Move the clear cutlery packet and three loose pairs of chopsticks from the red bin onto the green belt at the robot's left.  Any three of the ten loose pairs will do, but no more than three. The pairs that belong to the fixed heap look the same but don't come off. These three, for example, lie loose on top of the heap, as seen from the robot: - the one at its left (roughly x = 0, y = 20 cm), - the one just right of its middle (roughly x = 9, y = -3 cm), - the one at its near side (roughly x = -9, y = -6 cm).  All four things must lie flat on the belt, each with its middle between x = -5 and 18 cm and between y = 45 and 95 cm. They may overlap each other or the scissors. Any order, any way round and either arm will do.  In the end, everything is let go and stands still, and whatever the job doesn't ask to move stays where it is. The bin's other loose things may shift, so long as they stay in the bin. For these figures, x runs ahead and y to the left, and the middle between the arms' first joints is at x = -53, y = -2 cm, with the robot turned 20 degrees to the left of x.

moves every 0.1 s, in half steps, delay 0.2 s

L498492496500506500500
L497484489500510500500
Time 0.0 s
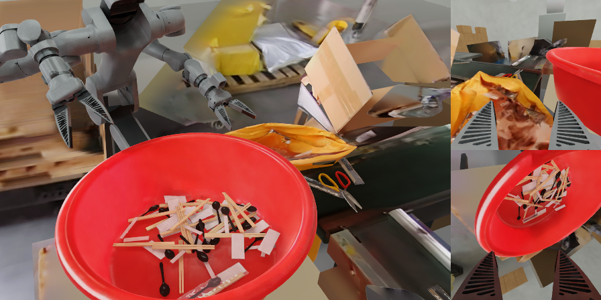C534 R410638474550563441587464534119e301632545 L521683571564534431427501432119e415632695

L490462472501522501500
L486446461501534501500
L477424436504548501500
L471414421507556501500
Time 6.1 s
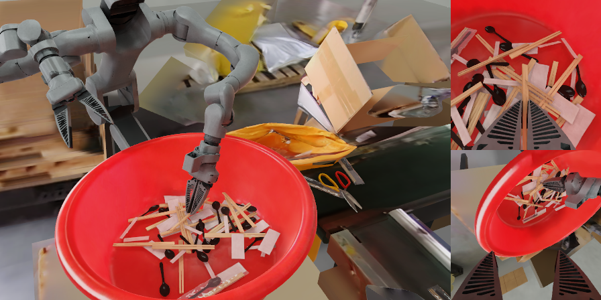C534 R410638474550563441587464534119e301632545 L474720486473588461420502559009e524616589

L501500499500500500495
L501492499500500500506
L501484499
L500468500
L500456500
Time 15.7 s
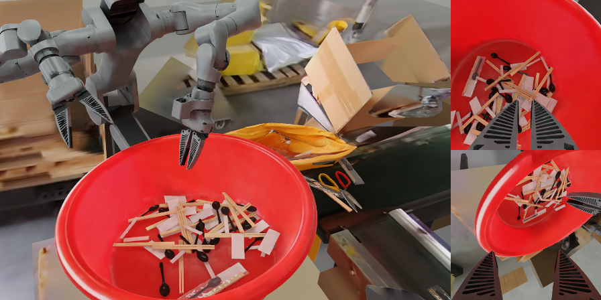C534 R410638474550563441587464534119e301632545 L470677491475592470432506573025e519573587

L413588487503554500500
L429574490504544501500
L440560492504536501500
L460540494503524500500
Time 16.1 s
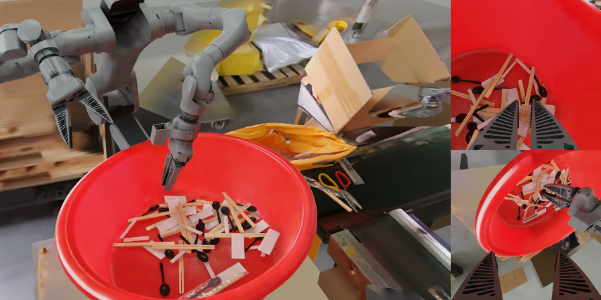C534 R410638474550563441587464534119e301632545 L454696488467593484465504594025e508580572

L471526496500516500500
L487512496500508500500e492518491
L494504500
hold
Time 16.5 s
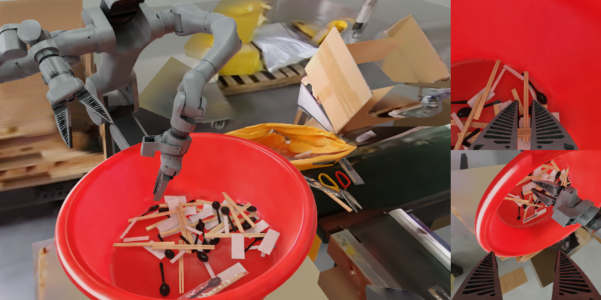C534 R410638474550563441587464534119e301632545 L447703486465593491480502598025e501585565

hold
hold
hold
hold
hold
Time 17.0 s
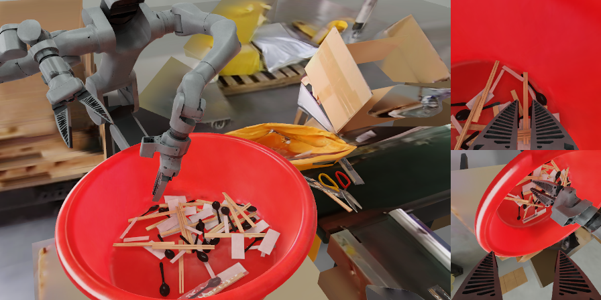C534 R410638474550563441587464534119e301632545 L447703486465593491482502598025e501587564

L500512500
L500524500
L499550499
L496570499
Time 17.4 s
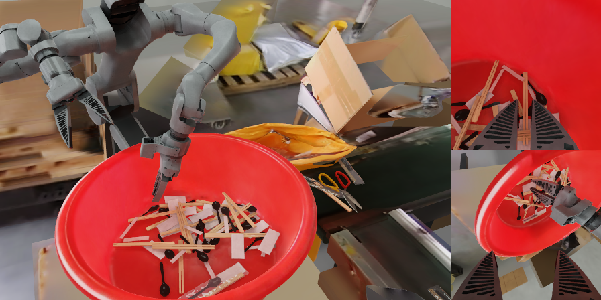C534 R410638474550563441587464534119e301632545 L447705487465593492481502598025e500588564

L492568500
L492556500
L493540499
L494530497
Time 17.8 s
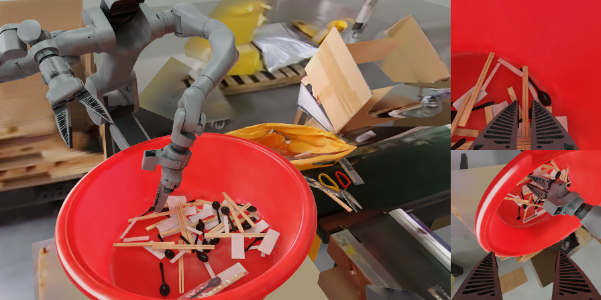C534 R410638474550563441587464534119e301632545 L447717486465593492481502598025e499595562

L497520497
L499516499e501518501
L499508499500500500495
L499504501500500500495
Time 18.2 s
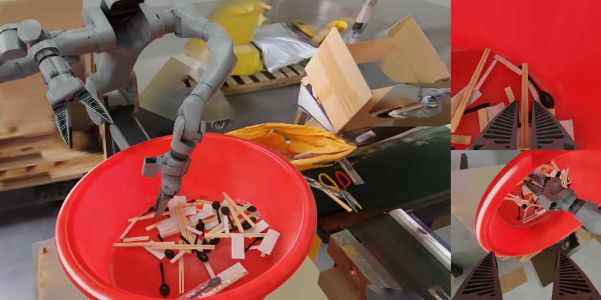C534 R410638474550563441587464534119e301632545 L446722486465593491481502598025e498599562

L501500499500500500492
L500500500500500500492
L499500499500500500493
L499500499500500500495
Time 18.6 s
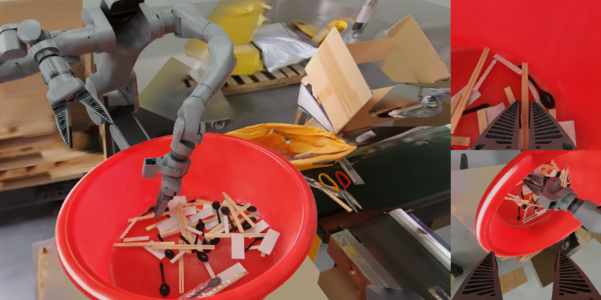C534 R410638474550563441587464534119e301632545 L446723486465593492481502598015e498600562

L499500499500500500495
L500500500500500500495
L500500500500500500495
L500500500500500500495
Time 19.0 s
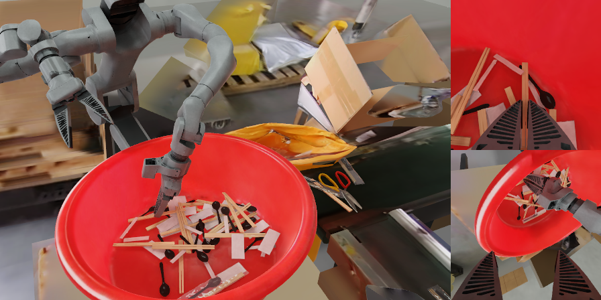C534 R410638474550563441587464534119e301632545 L446723486465593492481502598010e498600562

L499498504500492500506
L498494509500484500500
L495478517501478501500
L495466520501476501500
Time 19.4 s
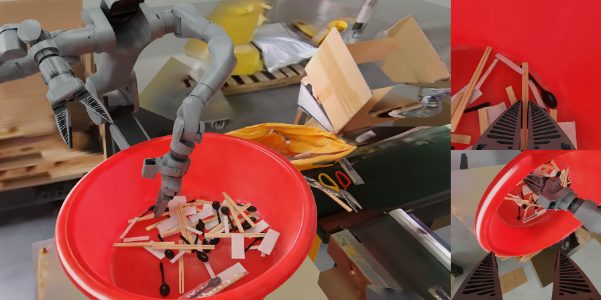C534 R410638474550563441587464534119e301632545 L446723486466593490479503598010e498600562

L497446519501482501500
L498430517501488501506
L499442510501494501506
L506462503500496500506
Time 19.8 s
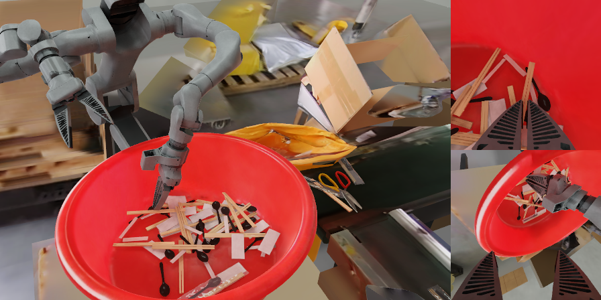C534 R410638474550563441587464534119e301632545 L445715489467593485464502593007e505596566

L501480501
L500500500500500500506
L500500500500500500506
hold
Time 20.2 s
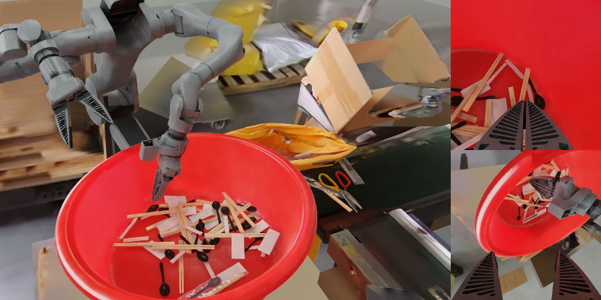C534 R410638474550563441587464534119e301632545 L445708489467593484462502592001e507592568

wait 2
L508496497500494500514
L515492495499488501506
L537488495499476501500
L553488494499464501500
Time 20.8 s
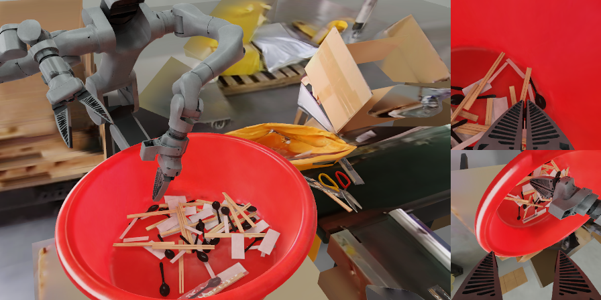C534 R410638474550563441587464534119e301632545 L446708489468593483459502591006e508592569

L580486491497448500510
L595484493499438501510
L612492501499430501513
L619498502499424501508
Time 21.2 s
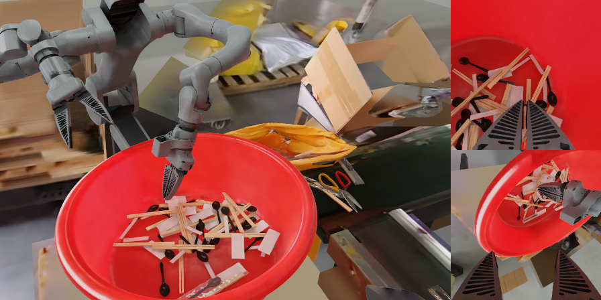C534 R410638474550563441587464534119e301632545 L458702485473592470433505574008e515595575

L624506509500422503509
L634508509500416503506
L649508510500406503507e530518551
L666504506497396503505e530500551
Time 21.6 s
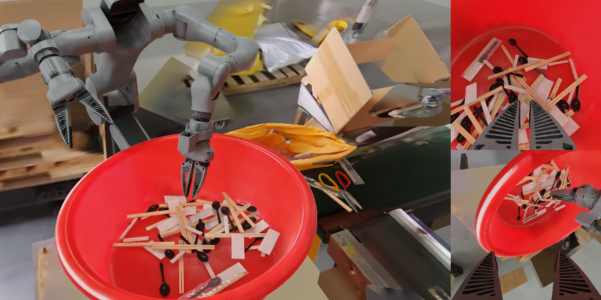C534 R410638474550563441587464534119e301632545 L477699483488590458408506538020e523606585

L677500506496394502500e528480544
L663500509496404502500e520436526
L615494501494432500500
L588474485491450498500
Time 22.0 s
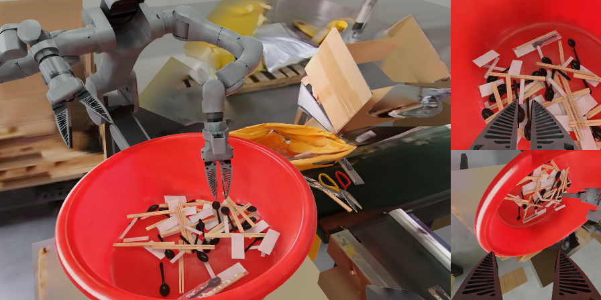C534 R410638474550563441587464534119e301632545 L502703485512590458402503479025e527607591

L555480490493470499500
L535480488496482499500
L515494498500490500500e495478493
L508494494
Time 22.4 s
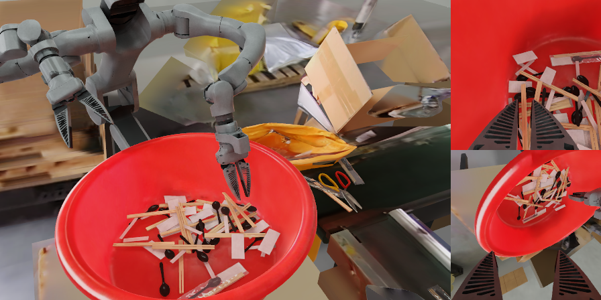C534 R410638474550563441587464534119e301632545 L517702485525589461414502449025e527596591

L503494494
hold
hold
hold
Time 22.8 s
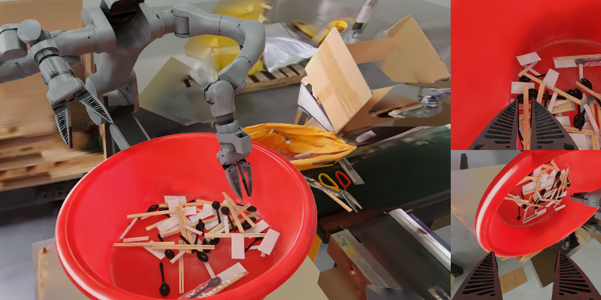C534 R410638474550563441587464534119e301632545 L518701484526589462415502447025e526594590

hold
L501512499
L501526499
L501552499
L501572499e487512478
L500570500e484506473
L506542487
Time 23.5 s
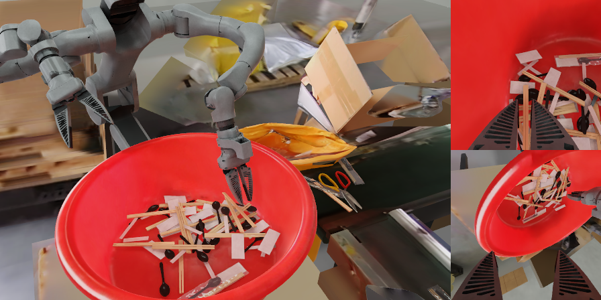C534 R410638474550563441587464534119e301632545 L518708484526589462415502447025e525596589

L505530488
L500532497
L500524500e489492485
L501518501e489484485
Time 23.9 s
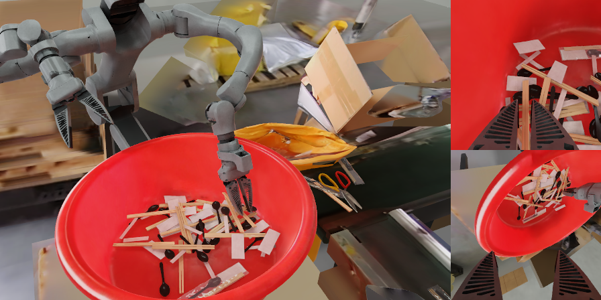C534 R410638474550563441587464534119e301632545 L519718483526589462415502447025e523598585

L504494490497500500495
L501494493499500501495
L500500500500498500492
L500500500501500499492
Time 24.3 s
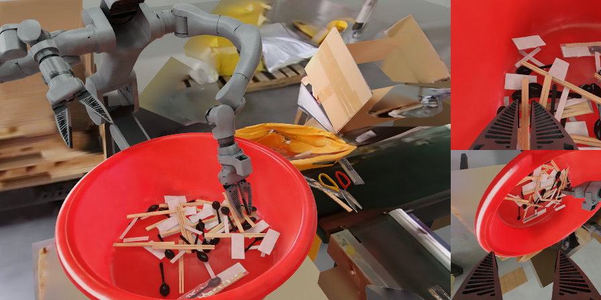C534 R410638474550563441587464534119e301632545 L518721483526589462415502447023e522597583

L499500501500500500493
L500500503500500500495
L499500501500500500495
L499500501500500500495
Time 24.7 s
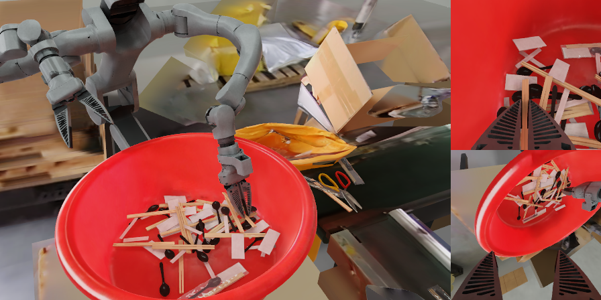C534 R410638474550563441587464534119e301632545 L519720483526589462416502446011e522597583

L499500501500500500495
L499500501500500500495
L499492501500500500506
L499484501
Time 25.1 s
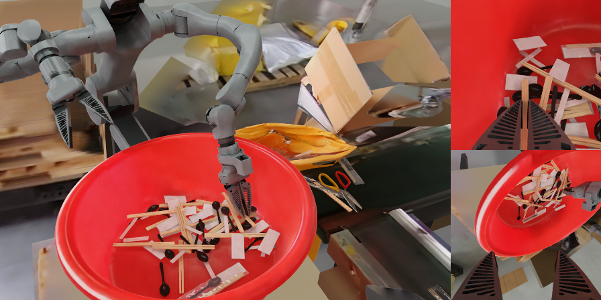C534 R410638474550563441587464534119e301632545 L519720483526589462416502446010e522597583

L499468499
L500456500e497458500
L499446501e494446500
L501432493
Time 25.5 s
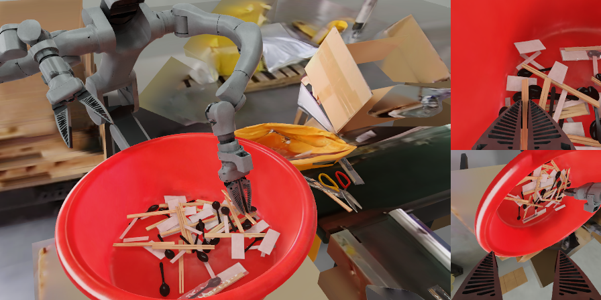C534 R410638474550563441587464534119e301632545 L519717484526589462416501446011e522594584

L501448493
L501468499
L497486503e493476496
L497496503e491482495
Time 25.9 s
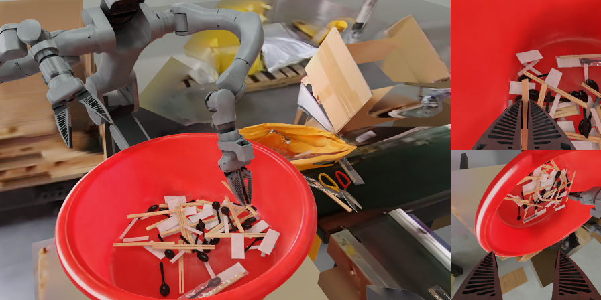C534 R410638474550563441587464534119e301632545 L519707483526589462416501446011e522586585

L497492495
L497496497
hold
hold
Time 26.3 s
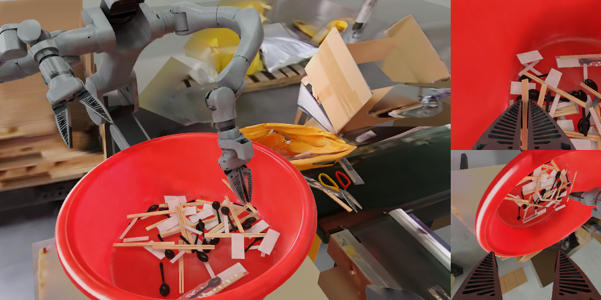C534 R410638474550563441587464534119e301632545 L519706483526589462416502446011e521584584

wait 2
R505502497504504496500 L500490500
R512502492508508491500 L503480500
R526506483520518480500e486464501 L507450501
R535512475531526471500e484452497 L511428502e491440513
R541522469538532467500 L521398500500504497500e487424523
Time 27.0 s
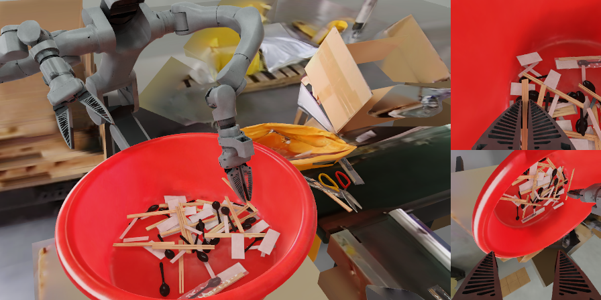C534 R412638473551563441586457528119e302631544 L519702483526589462416501446011e521581585

R549522466542536462500 L527374497498504496500
R556520461544540459500e511468443 L541370502
R559522461544540459500e518466435 L560376508499502499500
R557536463547540462495 L583388512
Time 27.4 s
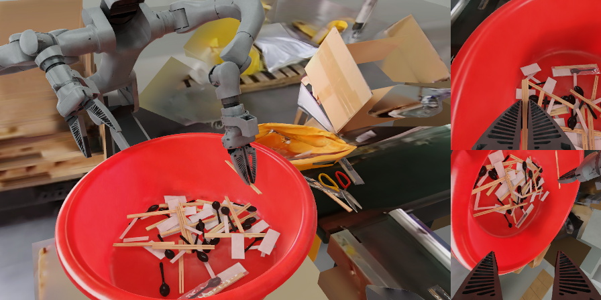C534 R421641467554564446574433494119e302625538 L522683484525589462415501447011e519569590

R559536461547540462495 L596400516
R561532458547540462492 L612424522499502499500
R563532457546542463493 L622442526
R565538454546540466492 L629470532
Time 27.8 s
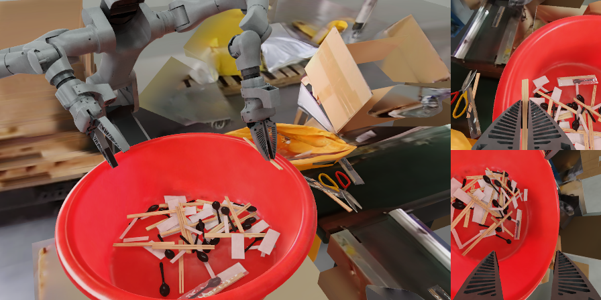C534 R433649460558567453544426449113e308622524 L539662486525589461414501448011e519561597

R567542452548538468492 L632486532
R569550449548536470492 L628514534
R572564449550536475492 L622532534
R570578458547526483492 L607562531
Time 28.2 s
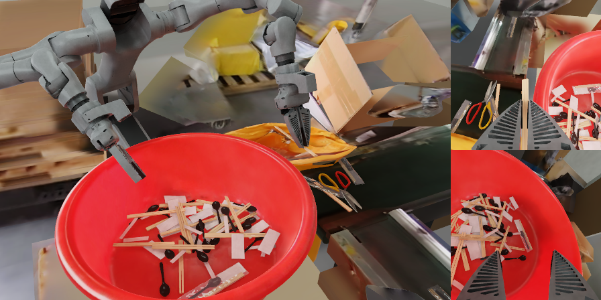C534 R445661455562569462513443419102e318622511 L561655490525588459414501449011e520561599

R565590467543516490492 L592584526
R572580468541508493492e583566437 L563610519
R580592464544502496492e611606438 L544620507e519572482
R584600478544494499492e624612442 L526628504e521576489
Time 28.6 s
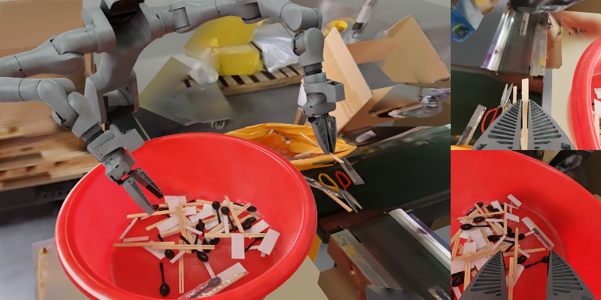C534 R454683452562575475493474404087e327622502 L585668496525588460414501449011e521570593

R595602496541486502492e636600444 L512644511
R594568506530484503492e622570451 L507634507
R577530504517486502492e596538462 L507624504
R552478487504494496492 L506602505
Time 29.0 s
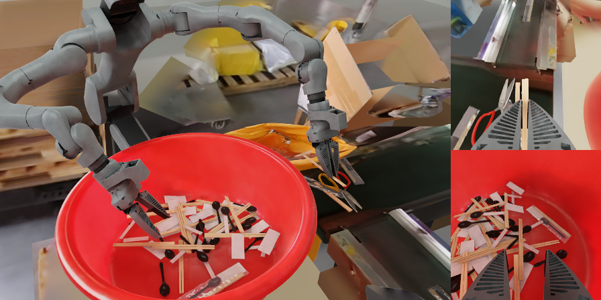C534 R459703450559580492494495400075e337635497 L590691495525588460414501449011e524584589

R516484491500498497492 L503582505
R503498497500500500492 L504554504
R501500499500500500492 L503536505
R500500497500500500492 L503518505501502499514e504512504
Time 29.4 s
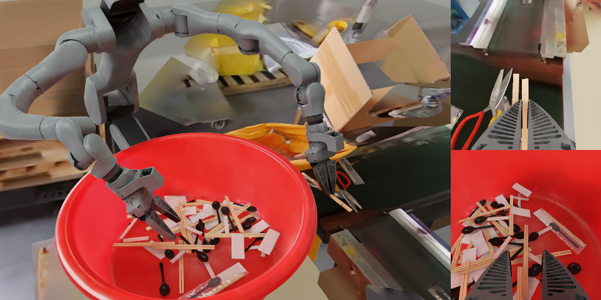C534 R467704450560580499499500400062e348639493 L590709495525588460414501449011e522594584

R500500497500500500492 L503510505501502499509e506506508
R500500497499500501492 L499512510503500500506
R501500499497500500492 L498510509
R500500500499500499492 L500508508
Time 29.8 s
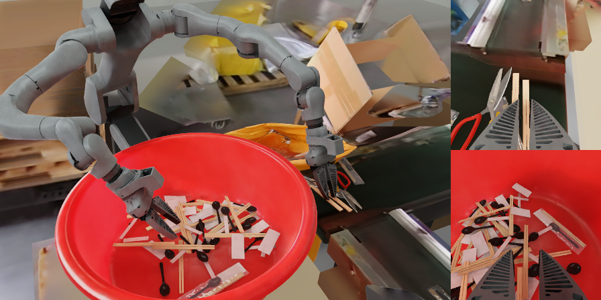C534 R467704450560580499499500400051e348639493 L591711495525588459414501450019e522597583

R499500501500500500492 L500508508
R499500501500500500492 L500506508
R501500501500500500492 L500506508
R501500501500500500492 L502506507
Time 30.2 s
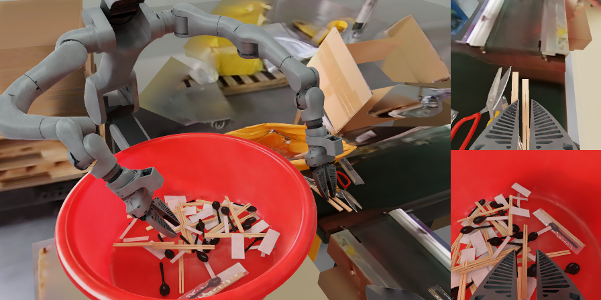C534 R467704449560580498499499400038e348639493 L591711495525588459414501450019e522597584

R501498501500500500495 L500504506
L502506507
L502506507
L502506507
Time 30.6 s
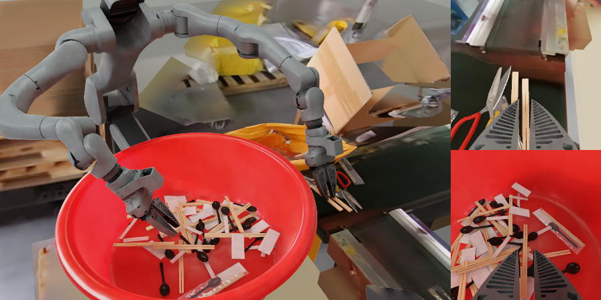C534 R467704449560580498499499400027e348639493 L591712495525588459414502450019e522597584

L502506507
L500506508
L500506508
L500504506
L500504506
L500504506
L500504506
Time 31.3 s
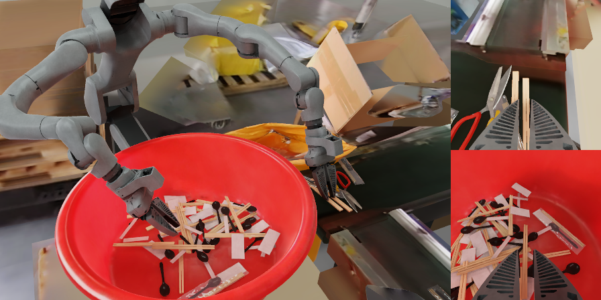C534 R467704449560580498499499400027e348639493 L591712495525588460414502450019e522597584

L500504503
L500504503
hold
L500502506
L500502506
hold
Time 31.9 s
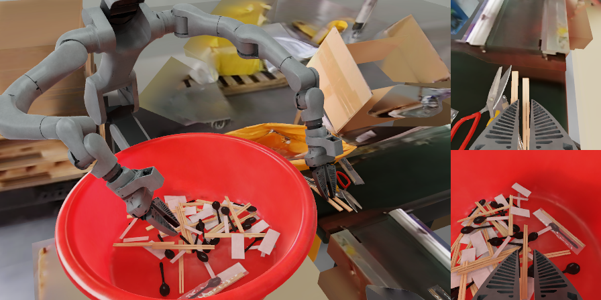C534 R467704449560580498499499400027e348639493 L591712495525588460414502450019e522597584

hold
hold
R497512500 L500488500
R496524502 L500478500
R489550503502504504500 L500446497
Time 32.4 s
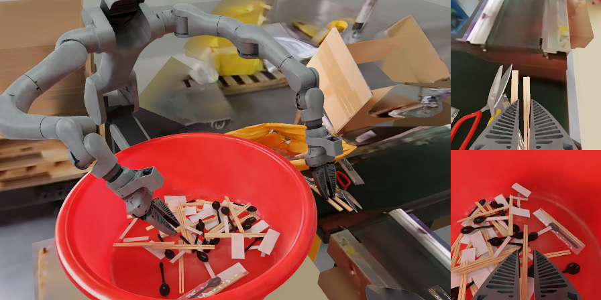C534 R467704449560580498499499400027e348640493 L591712496525588460414502450019e523596584

R482572502500506506500 L497422497
R488574505 L497390497
R495566506 L497372500
R503546503e513528512 L493362499497502500505e508436539
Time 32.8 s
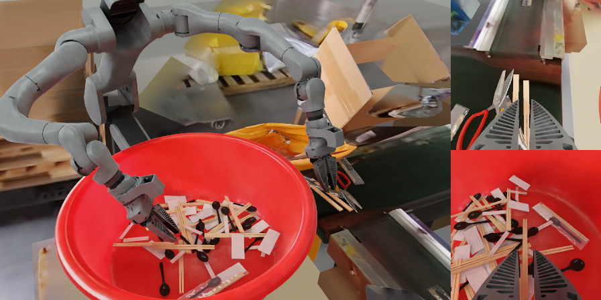C534 R466712450559581497496499400027e348643495 L590701497525588461414502450019e524590588

R504532501e515524510 L487360499497504500505e502438537
R502524504 L474374509498512496505
R499520501 L460372502497520495500
R497514500501500501495 L432384501494534492505
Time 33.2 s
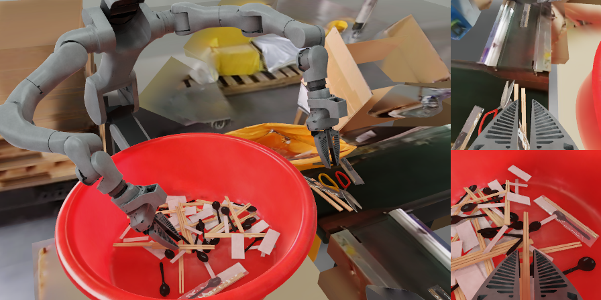C534 R467720450558581497496499400027e349647497 L587675497524588459412502452023e525578595

R496510502501500501495 L415398502494546489500
R497504497501500501492 L397428502491556489505
R497504497499500501492 L390450501491560489500
R497504497499500501492 L384472498489562488500
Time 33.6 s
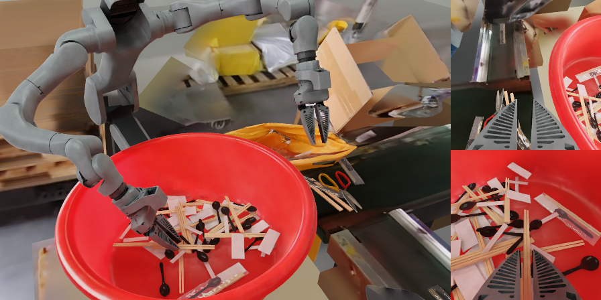C534 R467722450558581497496500400022e349648498 L574656497518586452404505473027e527568607

R497504500499500501493 L382484497489562488500
R496506499500500500494 L379498497491562489500
R497504500500500500495 L379502494489564488500
R496504499501500501495 L382504497491562489506
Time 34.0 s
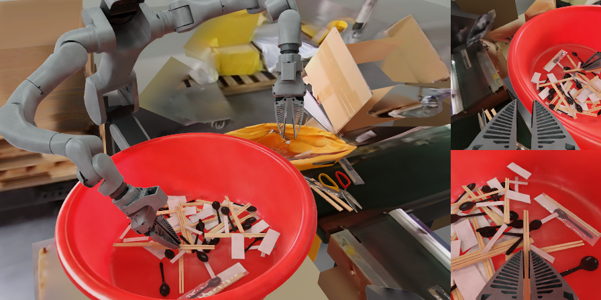C534 R467721450558581497496499400009e350648498 L549652497499582443403514522029e529566622

R496504499500500503495 L384506498491560492506
R496496499499500501495 L404504497491550492500e510526504
R496486499500500500506 L421508499493540493500e510526498
R496466499 L445518505499526499500
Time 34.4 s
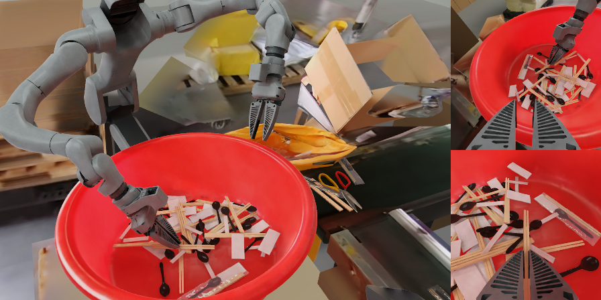C534 R467721450558582498496500400008e350647497 L527652496481579442423524558034e529568626

R496452499 L465510503499518499500
R498438496 L484504499500510497500
R498432496 L492504500
R498448496
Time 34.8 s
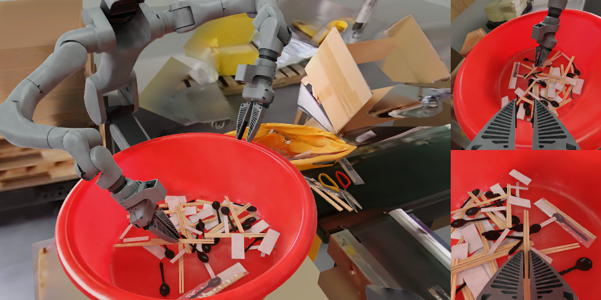C534 R466714451558581498496500400008e349645496 L518653496473578444434528570034e530571626

R498466496
R499484499
R499494499
hold
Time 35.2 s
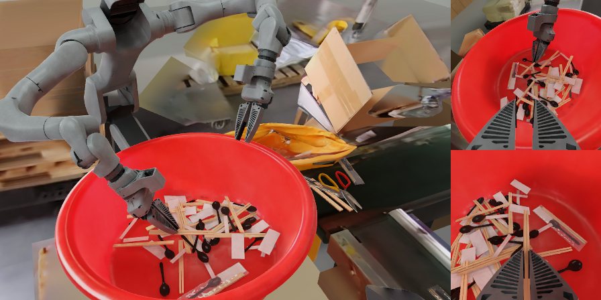C534 R466705450558582498496500400008e350642494 L517654496473578444435528571034e530571625

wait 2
R504492504497494500500 L497500497
R509484511496488499500 L496504496
R524466518490476499500 L488510489
R534450525487466499500 L481516486
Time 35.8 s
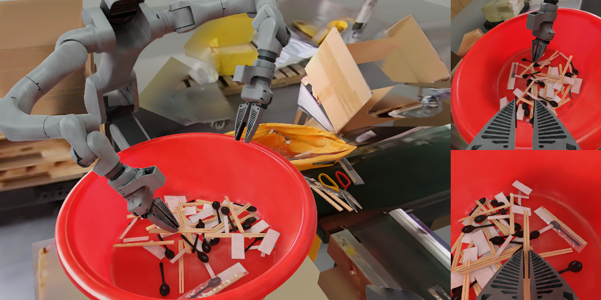C534 R467704451558581499499499400008e350641493 L516654496473579444435528571034e530571625

R550424531481454497500 L469524483
R559410536477446496500 L463528481
R563404540477444496500 L461530481
R565402542478444494500 L461530481
